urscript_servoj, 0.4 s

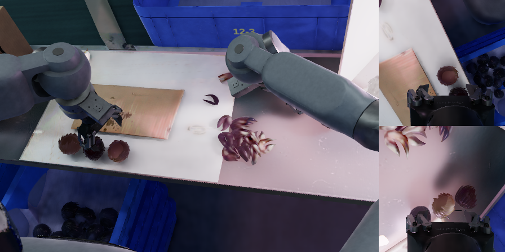R joints -3 62 -51 78 -52 -36 -85, 617 -229 71, 38 -37 -85, 91 32 27, 77. L joints -19 -35 74 -107 10 28 74, 454 242 111, 15 10 -98, -86 50 -8, 80. Camera -5 -186 858, 54 25 -81, 15 -97 -20
servoj([-0.0455, 1.0908, -0.8863, 1.3594, -0.9024, -0.6314, -1.4749]) # right
rq_move(63) # right
servoj([-0.3332, -0.6136, 1.2923, -1.8660, 0.1825, 0.4914, 1.2943]) # left
rq_move(54) # left

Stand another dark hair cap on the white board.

servoj([-0.0989, 1.1137, -0.8717, 1.2368, -0.8777, -0.5824, -1.3631]) # right
rq_move(65) # right
rq_move(51) # left
